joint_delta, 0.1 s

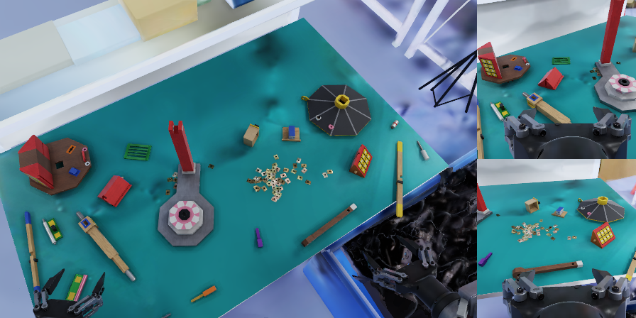R joints -118 72 72 137 24 -33 -38, 295 -326 146, 78 22 -59, 27 -96 1, 90. L joints 119 -71 -67 -136 -27 28 21, 313 334 142, 82 -16 -55, -19 -98 -1, 90. Camera 167 11 906, 45 -5 -89, -12 -99 0

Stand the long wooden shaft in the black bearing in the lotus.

L466496564513503485411500
